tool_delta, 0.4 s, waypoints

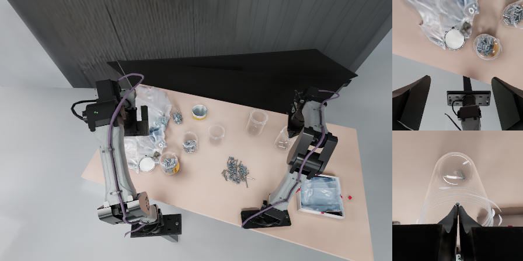R 428 842 494, 8 98 18, 97 -3 -22, 2. L -240 628 384, -1 88 48, 100 0 3, 87. Camera 954, -2 85 53, 100 2 0

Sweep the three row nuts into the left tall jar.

R497499511499498501512 L500500500
